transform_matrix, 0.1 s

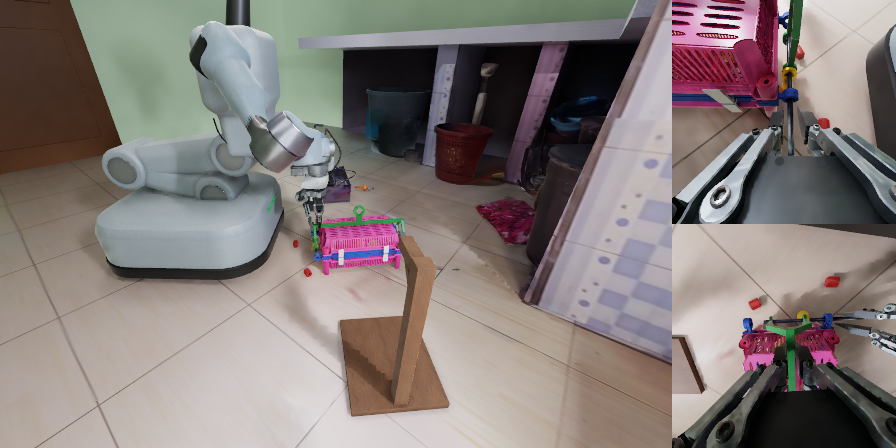R 239 -109 166, 1 0 -100, -16 99 0, 11. L 205 -3 88, 4 -68 -73, -98 -15 9, 19. Camera 328 -1060 712, -2 87 -49, 100 3 0
right matrix: -0.987 -0.159 0.005 0.239 -0.159 0.987 -0.003 -0.109 -0.005 -0.003 -1.000 0.166; gripper: 0.011
left matrix: 0.171 -0.984 0.043 0.205 -0.714 -0.154 -0.683 -0.003 0.679 0.086 -0.729 0.088; gripper: 0.019

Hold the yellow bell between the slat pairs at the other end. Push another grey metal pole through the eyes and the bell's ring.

right matrix: -0.987 -0.160 0.006 0.239 -0.160 0.987 -0.002 -0.109 -0.005 -0.003 -1.000 0.166; gripper: 0.000
left matrix: 0.174 -0.984 0.043 0.199 -0.717 -0.157 -0.680 0.024 0.675 0.088 -0.732 0.084; gripper: 0.020
